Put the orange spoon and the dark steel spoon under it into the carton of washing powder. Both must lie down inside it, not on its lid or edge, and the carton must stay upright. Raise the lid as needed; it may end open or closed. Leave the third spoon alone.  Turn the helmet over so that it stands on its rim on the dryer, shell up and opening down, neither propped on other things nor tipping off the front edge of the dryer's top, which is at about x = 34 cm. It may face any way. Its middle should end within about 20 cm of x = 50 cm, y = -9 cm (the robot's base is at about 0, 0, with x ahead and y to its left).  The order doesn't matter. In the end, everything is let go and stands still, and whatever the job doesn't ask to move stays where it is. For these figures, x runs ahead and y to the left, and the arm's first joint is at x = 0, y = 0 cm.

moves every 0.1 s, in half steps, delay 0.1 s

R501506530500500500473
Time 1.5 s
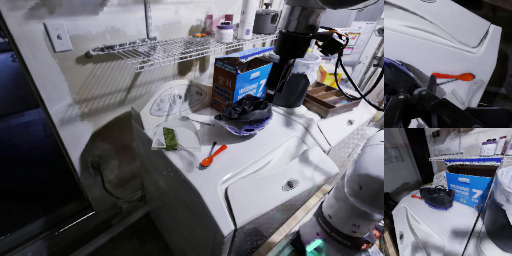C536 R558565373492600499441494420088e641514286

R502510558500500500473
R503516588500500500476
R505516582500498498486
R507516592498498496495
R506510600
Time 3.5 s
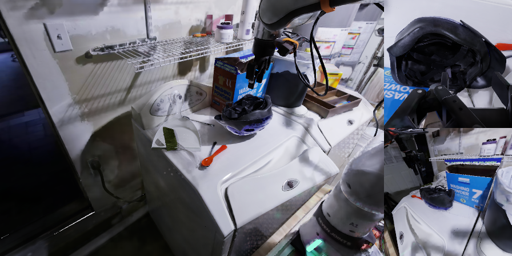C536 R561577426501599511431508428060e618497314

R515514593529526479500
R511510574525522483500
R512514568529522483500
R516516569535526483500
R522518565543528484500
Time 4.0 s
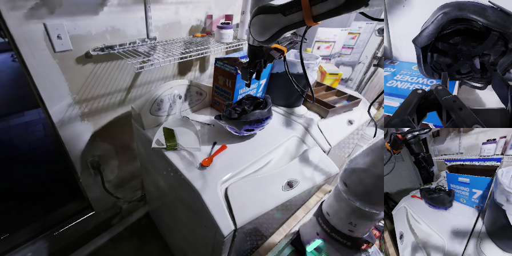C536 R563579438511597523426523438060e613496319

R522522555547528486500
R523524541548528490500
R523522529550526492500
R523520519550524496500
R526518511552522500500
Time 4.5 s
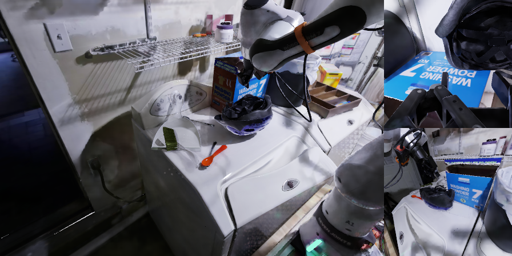C536 R567583448527583549420547464060e609496318

R526514501554520504500
R528510493554520508500
R528508487554518512500
R529506483554516514500
R529506479553516516500
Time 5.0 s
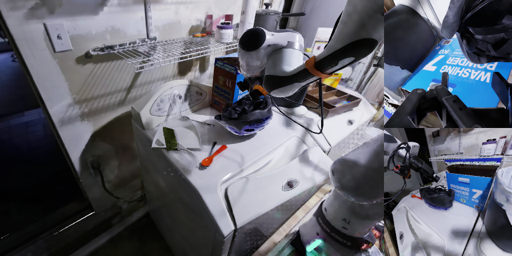C536 R570587449533564570416553491060e607496314

R527506477553514516500
R525506477549512518500
R525504479543512516500
R525498483540512513500
R522494487536512513500
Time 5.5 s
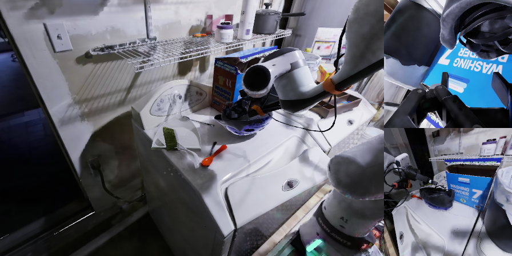C536 R574589446533544583411543513060e605497309

R520494487536510511500
R522496487534510511500
R520496489528508509500
R514496495520504505500
R510492498512502502500
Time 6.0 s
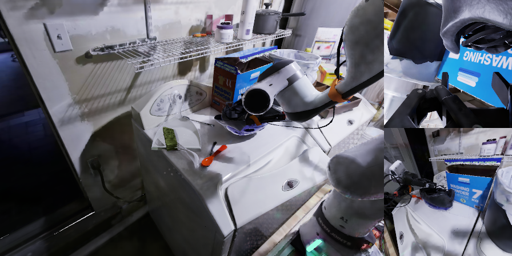C536 R576590443536531588409532525060e604497308

R508492502508502500500
R508490502506502500500
R508492502506500498500
R506492502
R506492502
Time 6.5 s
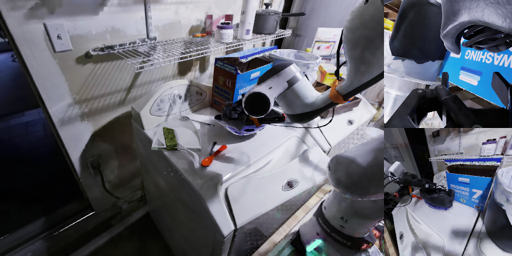C536 R576590443536530588409530527060e604497308

R508492502
R508492502
R508492502
R508492502
R508492502
R506494500
R506496500
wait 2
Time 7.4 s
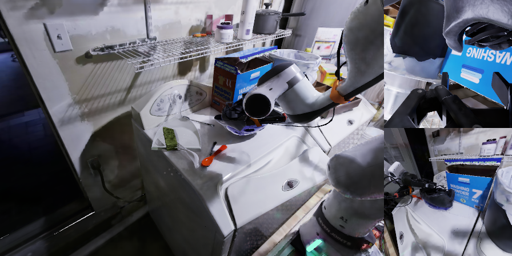C536 R577589443536528589409531527060e604497308

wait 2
R518514501
R534528501500498500500
R540544505
R538554509
R528556513
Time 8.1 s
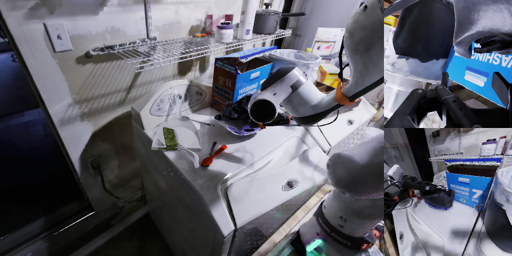C536 R581592443535526590409531527060e603497308

R513544514
R509540516
R509536516
R509534516
R509534516
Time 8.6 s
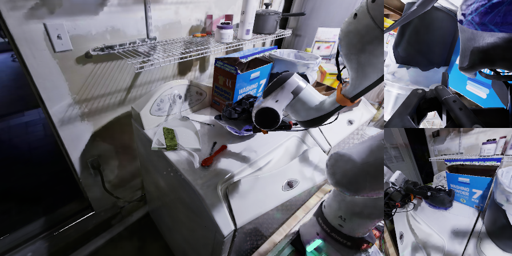C536 R585598444535526590409531526060e602497313

R507530516
R507530516
R507530516
R509528516
R507524516
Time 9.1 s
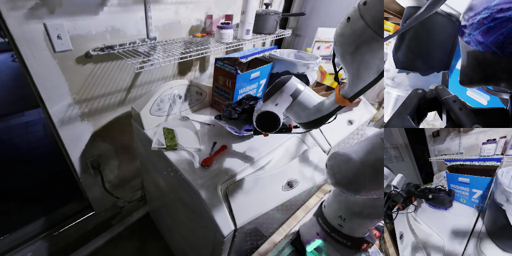C536 R586601444535526590409531526060e602496316

R504518514
R502514514496502502460
R500512514496502502460
R500512514496502502460
R500512514496502502460
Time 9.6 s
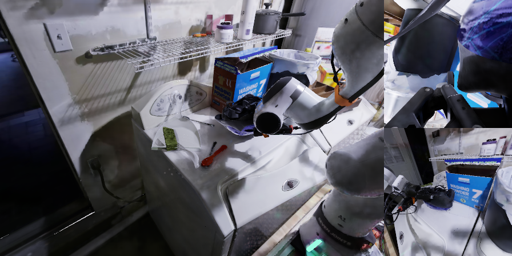C536 R587602444535526590409531526042e601496318

R500512514496502502464
R500514512496502502471
R500514512496500502471
R498512510496500500471
R496512506
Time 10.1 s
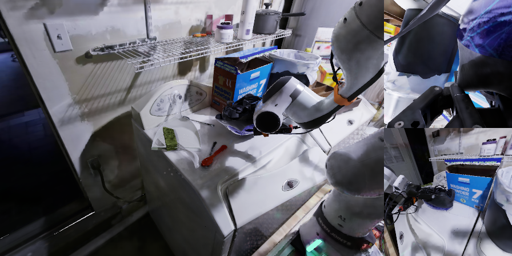C536 R587602446535526590409530527029e601496318

R496512504
R496512504
R496512504
R496512504
R496512504
R496512502
R496512500
R496512500
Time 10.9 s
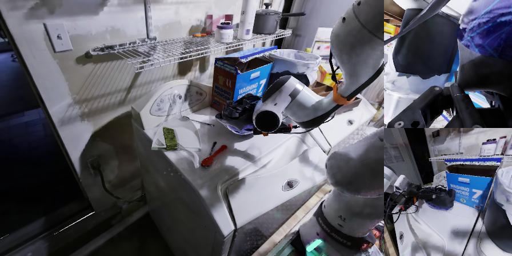C536 R587602446535526590409530527029e601496319

R496512498
R496512498
R496512498
R498488492494500500490
R498462488492502502490
R509444482486506504490
R515426475482508505490
R527420469476514509490
R533422463469518515490
